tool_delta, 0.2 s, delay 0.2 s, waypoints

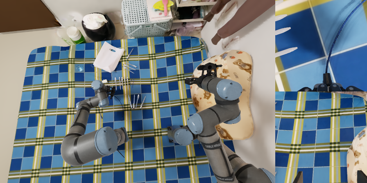R 320 733 248, -4 89 46, 100 0 9, 88. L -322 1118 236, 1 100 0, -21 0 -98, 2. Camera 1144, -4 97 22, 100 4 0

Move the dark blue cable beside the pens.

L499498523500500500498
